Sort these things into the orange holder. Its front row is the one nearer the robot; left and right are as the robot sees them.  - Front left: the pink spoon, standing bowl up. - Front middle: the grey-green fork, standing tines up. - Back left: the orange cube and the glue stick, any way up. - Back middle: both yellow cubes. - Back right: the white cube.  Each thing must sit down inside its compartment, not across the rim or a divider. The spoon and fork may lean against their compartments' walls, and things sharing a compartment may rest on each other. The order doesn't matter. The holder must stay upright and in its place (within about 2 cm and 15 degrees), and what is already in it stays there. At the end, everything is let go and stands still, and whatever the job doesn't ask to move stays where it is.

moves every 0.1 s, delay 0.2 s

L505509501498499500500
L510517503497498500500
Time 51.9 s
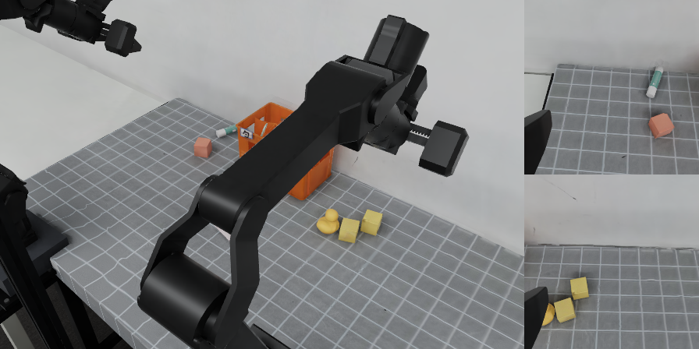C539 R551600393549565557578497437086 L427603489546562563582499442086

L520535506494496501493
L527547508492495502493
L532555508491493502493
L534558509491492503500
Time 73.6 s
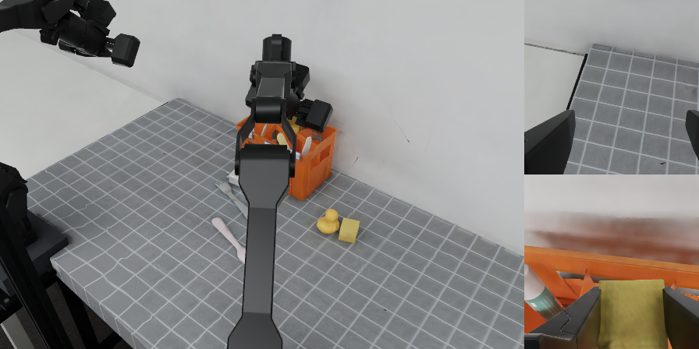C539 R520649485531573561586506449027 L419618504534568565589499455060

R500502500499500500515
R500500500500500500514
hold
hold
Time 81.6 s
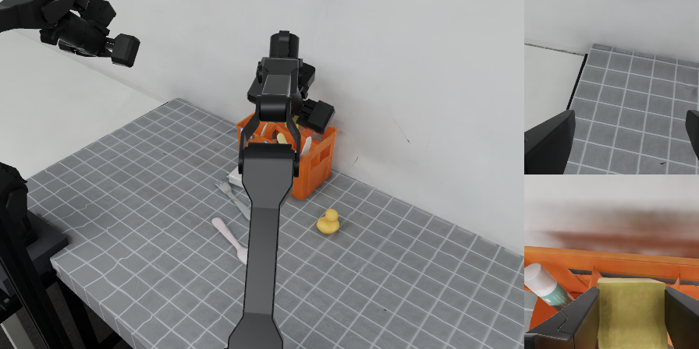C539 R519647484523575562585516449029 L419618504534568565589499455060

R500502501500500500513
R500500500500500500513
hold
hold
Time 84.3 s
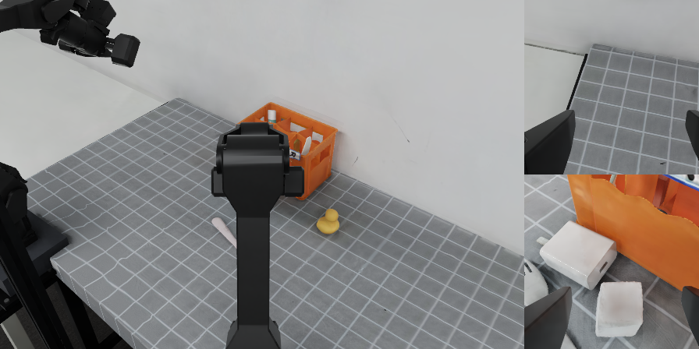C539 R498667453502560580600500498060 L419618504534568565589499455060

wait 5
R499506505500501500500
R499511509500503500500
R499516511500504500500
R500519511500503500500
R500518509
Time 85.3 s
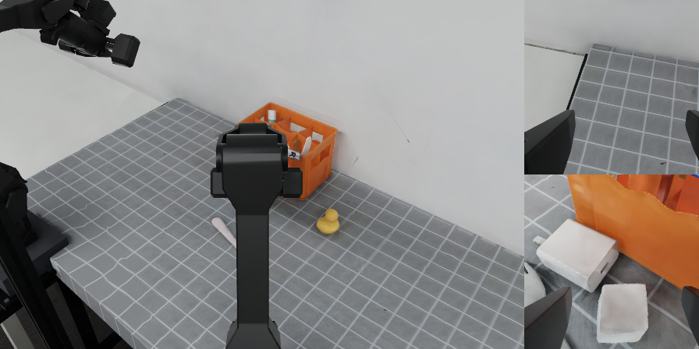C539 R497670455503560580600499496060 L419618504534568565589499455060

R500513507
R500507504501501500460
R500503501500501500460
R500501500500500500460
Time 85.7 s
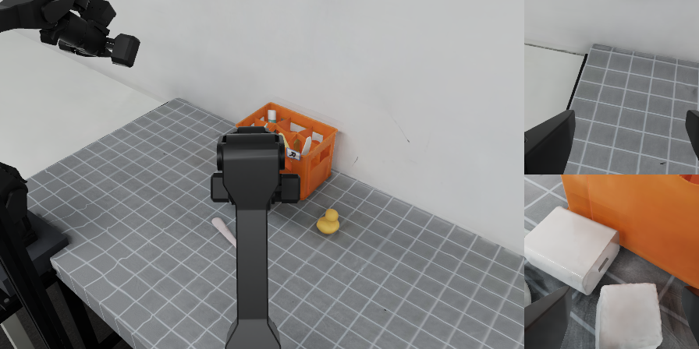C539 R497676458505560580600499495053 L419618504534568565589499455060

R500500500500500500472
R501500500500500500473
R501501499500500500473
R500500500500500500473
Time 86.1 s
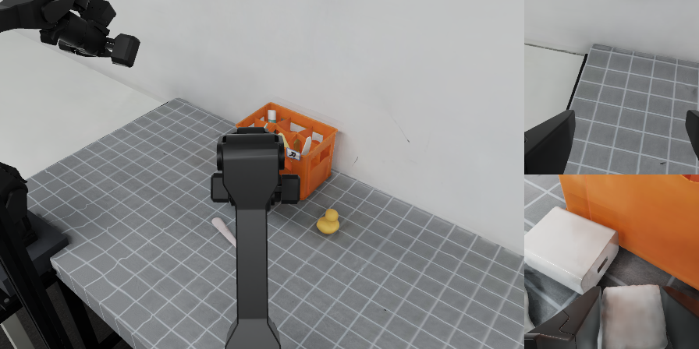C539 R497677458505560580600499494028 L419618504534568565589499455060

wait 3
R500488500
R500476499
R505454495498504501490
R510438491497508502490
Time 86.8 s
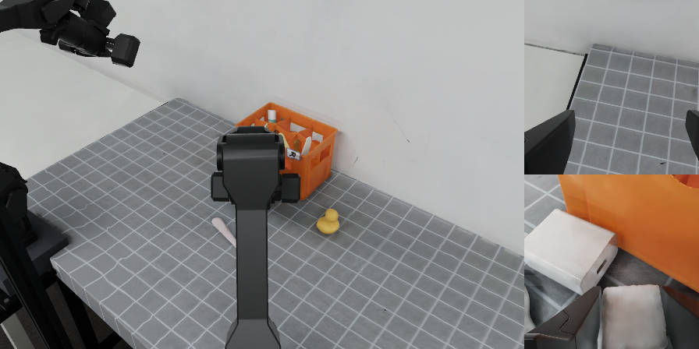C539 R498673458505560580600499494028 L419618504534568565589499455060

R515428488496512503490
R519427486495514504490
R530435499494519504490
R540443512494524504490
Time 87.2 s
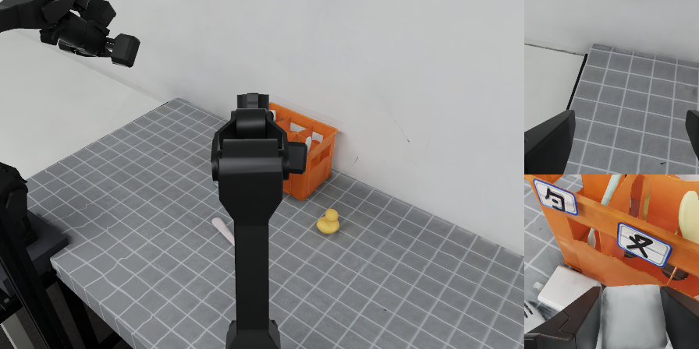C539 R502650455513564576598501482028 L419618504534568565589499455060

R548472531495524503490
R550498543496523502490
R544513544497518501490
R535514537498514501490
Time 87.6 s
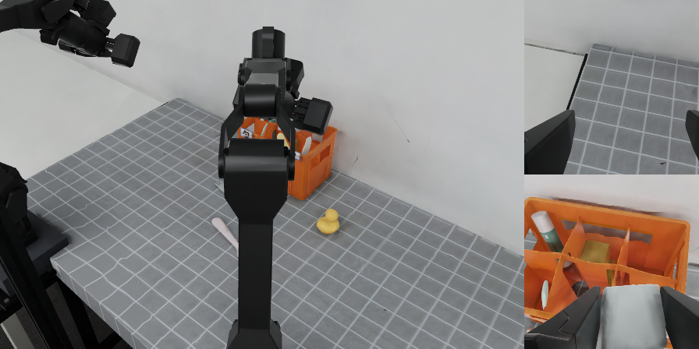C539 R520634465534571562586503450028 L419618504534568565589499455060

R524509526499509501490
R517506518499506500490
R508504509499503500490
R502500503
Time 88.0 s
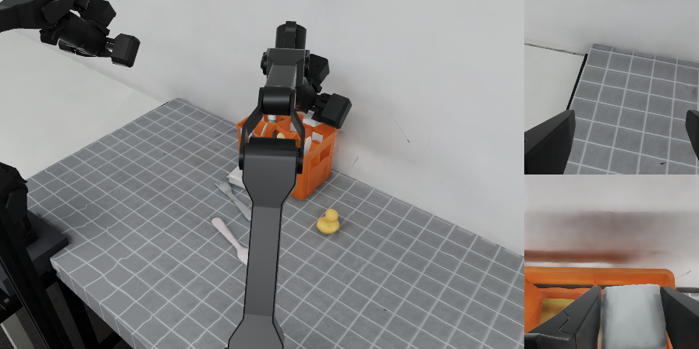C539 R530638475542573555578502438028 L419618504534568565589499455060

hold
hold
hold
R500509501499500499490
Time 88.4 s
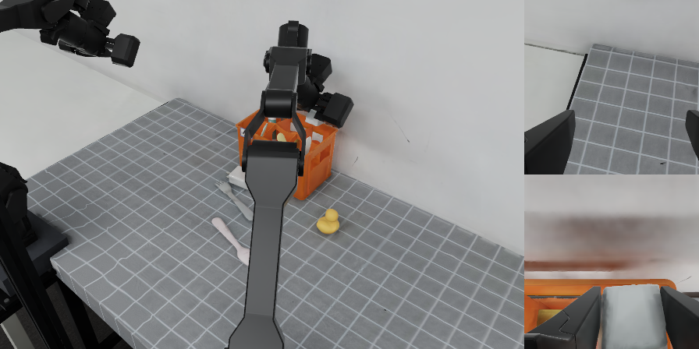C539 R532639477543573553577501436028 L419618504534568565589499455060

R499517502498500499490
R499524502497500499490
R499528502496500500490
R501523501496500500490
R500516501
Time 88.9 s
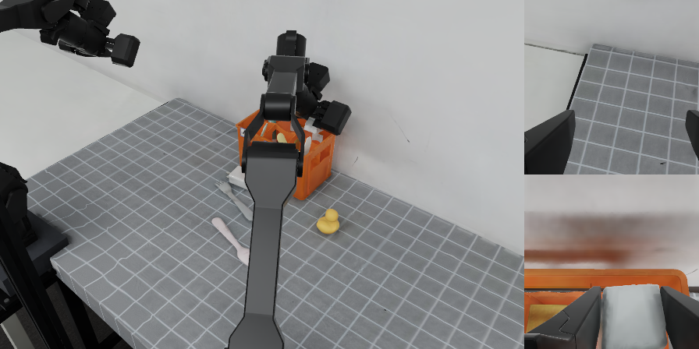C539 R531647477543574551577499436028 L419618504534568565589499455060

R500507501499500500514
R500502500500500500514
R501500500500500500513
hold
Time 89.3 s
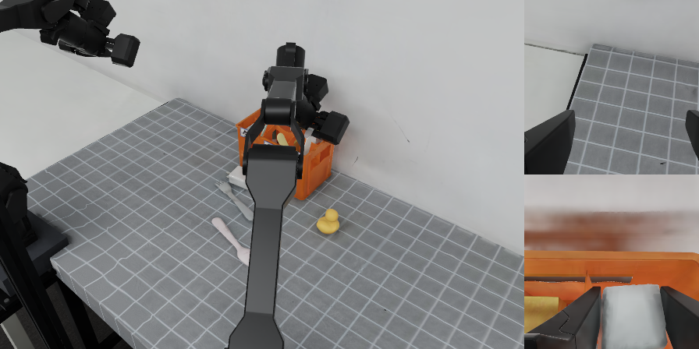C539 R531652477543576549577497436042 L419618504534568565589499455060

hold
hold
hold
hold
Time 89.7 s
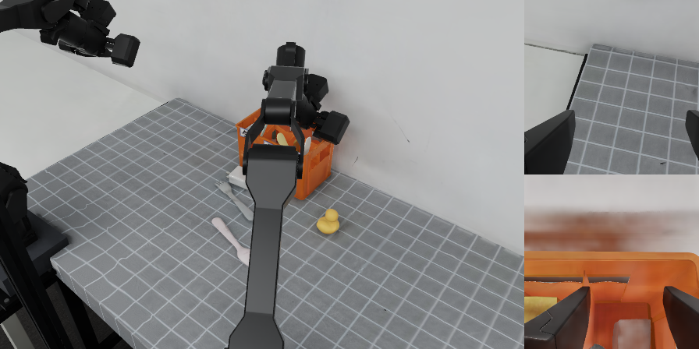C539 R531652477543576549577497436040 L419618504534568565589499455060

R499489497 L508506494496498494500
R498479493 L516513488491495489500
R506473473500498500500 L528523478483491483500
R516473455 L534527473478488478500
R526479441501499500506 L539533468473485477493
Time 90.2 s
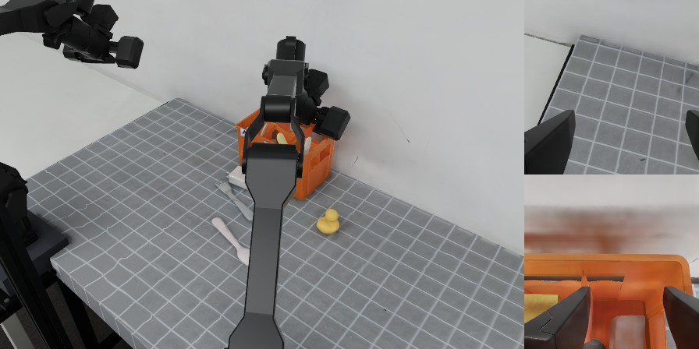C539 R531647475543576549577497437040 L423621501537569562591487459060

R529482437501499501506 L542536466470484478493
R529485435501499500507 L544536465468483481495
R529484435 L543536465466481483500
R529483435502502499506 L544535465466479486494
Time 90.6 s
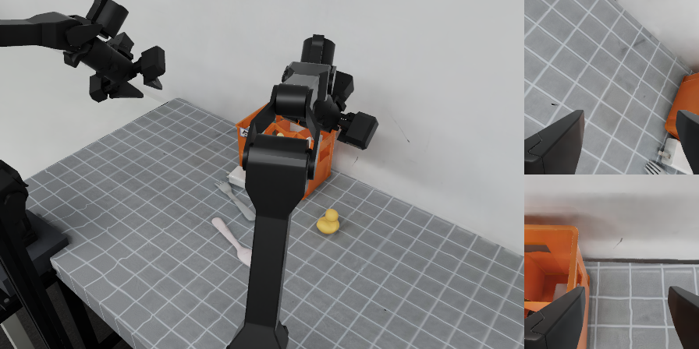C539 R542637449541576551579499438046 L441636486549577541585448497053

R529483436502503499500 L543535465466479489500
R530483435502504499511 L543535465466478492491
R530483434502505498509 L543534465466477495491
R529483436502506498500 L543533465466476498500
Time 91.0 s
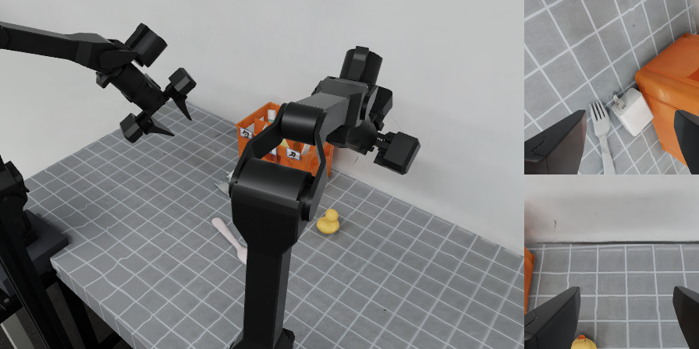C539 R552630426544574552576500436053 L456649474552583521573444540043

R528484438501507498500 L541532466467476501500
R523486448501507498500 L534527472474480503500
R518489458501506498500 L528522477479483503500
R513492470501505498500 L521516483484487503500
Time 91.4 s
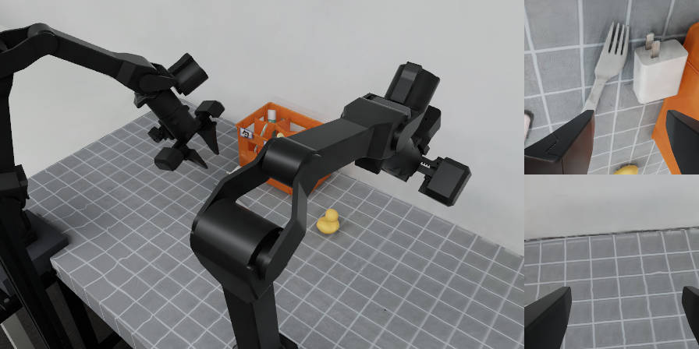C539 R564623401550571549570500429061 L472662460549587500551471581039

R510494476500504499500 L517513486487489503500
R505497487 L509508493493494502500
R501499496 L503503497498498501500
hold
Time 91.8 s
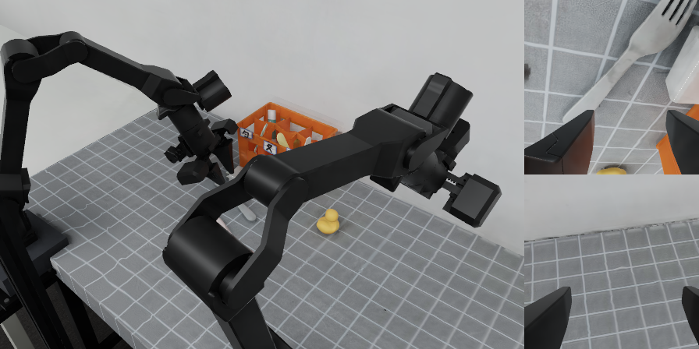C539 R569619389555570546565499424061 L480668454546588491536491593039

hold
hold
L502510500
L504518500500501500500
L504525498
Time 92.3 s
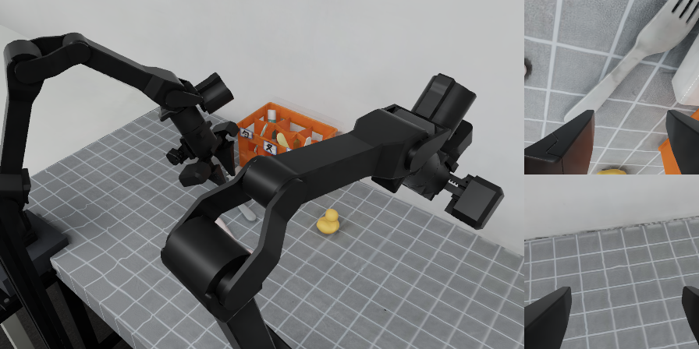C539 R569619389554570546565499424061 L481669453546588491535492593039

L504524498500502500500
L504520498
L503516499
L502509499499501500462
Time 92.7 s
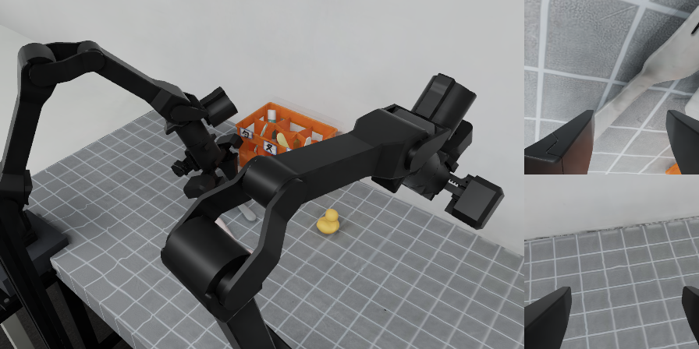C539 R569619389554570546565499424061 L482678453546588490537492593039

L500503500499500500462
L500501500500500500477
L500501499500500501491
L500501499500500501491
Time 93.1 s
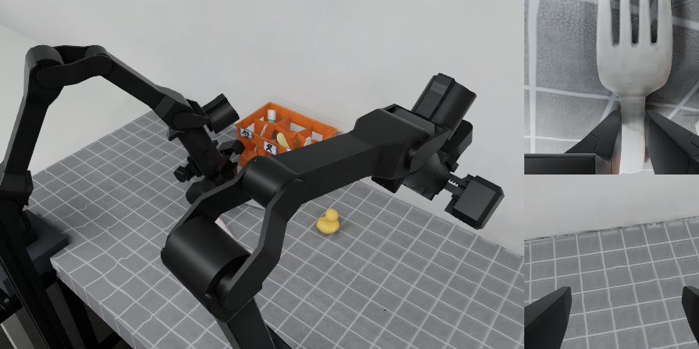C539 R569619389555570546565499424061 L483681453546588489538492592010

L500501500500500500491
hold
hold
L499490500
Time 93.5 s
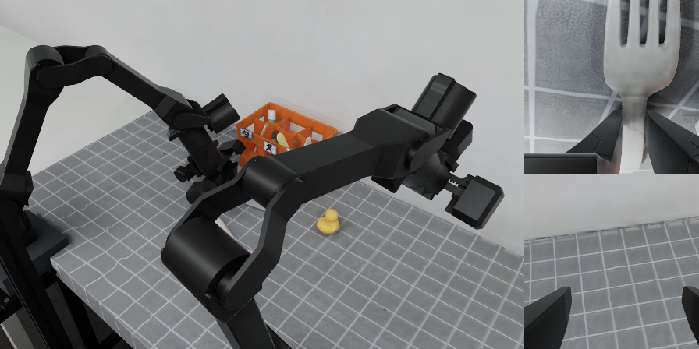C539 R569619389555570546565499424061 L483681453546588489538492592010

L499479500
L501460502510510497491
L504447504519519494491
L506439506527527492491
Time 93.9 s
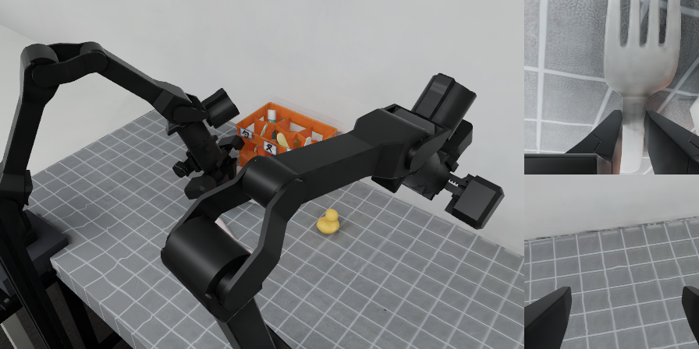C539 R569619389555570546565499424061 L483675453545588489539491592010

L506438506531530492491
L506438507533531493491
L506437508534531494491
L506437507535529496491
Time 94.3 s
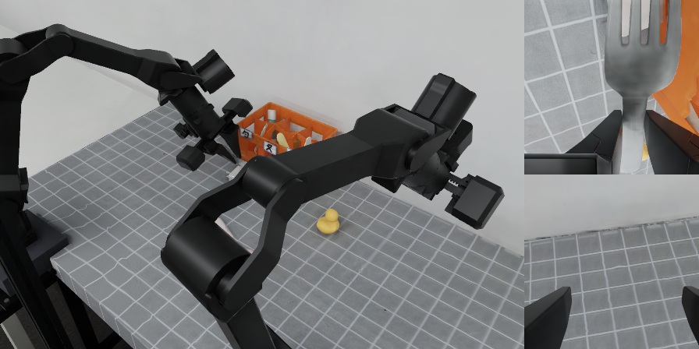C539 R569619389555570546565499424061 L485652455553585502566457562010

L506437507535528497491
L507439509536527498491
L509441510538527499491
L515459516542526501491
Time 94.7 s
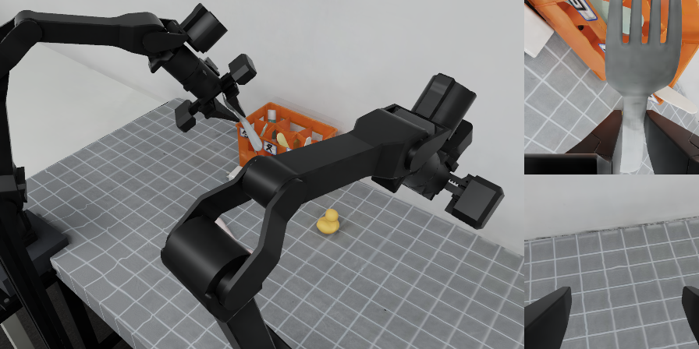C539 R569619389555570546565499424061 L488628458562577516577436505010

L521475521543525503491
L527501528541521505491
L531517531539517506491
L527524528532512505491
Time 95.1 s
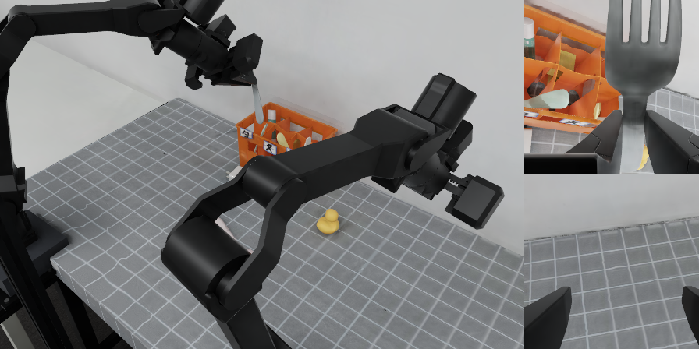C539 R569619389555570546565499424061 L495613465570564531568453444010

L523523524526509505491
L516516516517506504491
L511511512512504503491
L505504506506502501491
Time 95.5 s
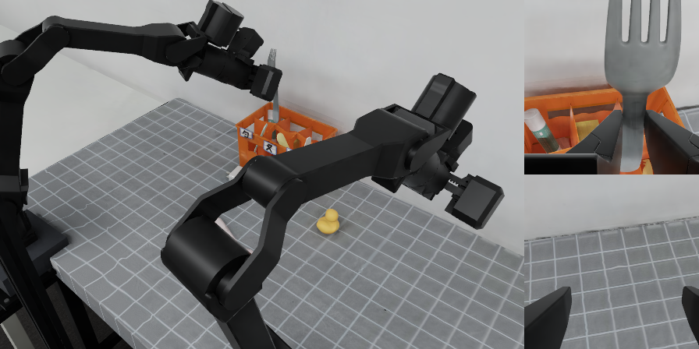C539 R569619389555570546565499424061 L506622476573553543558485420010

L502501502
hold
hold
hold
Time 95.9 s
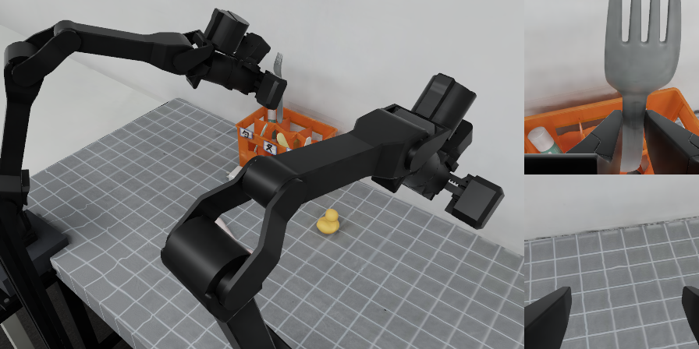C539 R569619389555570546565499424061 L508624478573551545556492417010

L500509501500500501491
L501520500500501503491
L501532500
L501538500
L501539500
